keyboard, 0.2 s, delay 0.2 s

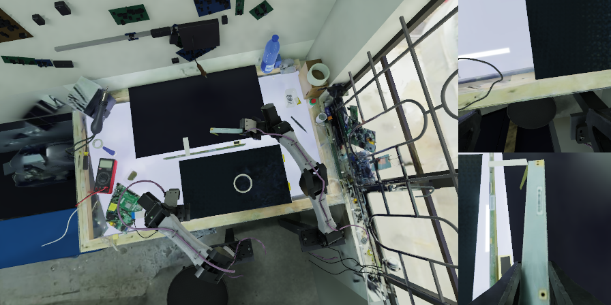R 68 1169 335, -81 59 4, 0 -5 100, 22. L -218 1088 -46, 6 100 0, 100 -6 5, 90. Camera 1252, 0 98 19, 100 0 0

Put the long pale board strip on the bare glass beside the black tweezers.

R> d25 f4 s7 e5 x11
